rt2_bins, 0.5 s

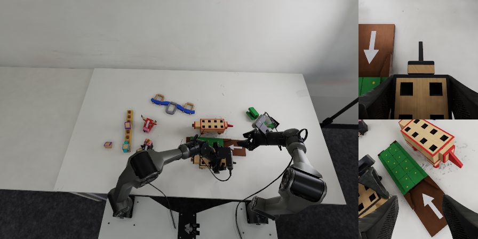R 299 -247 127, 25 64 -73, 77 -59 -25, 59. L 204 -159 67, -2 -59 -81, -100 3 0, 63. Camera -81 34 996, 48 3 -88, 4 -100 -1

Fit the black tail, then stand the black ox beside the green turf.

0 128 128 128 128 128 128 103 126 128 129 128 130 128 20
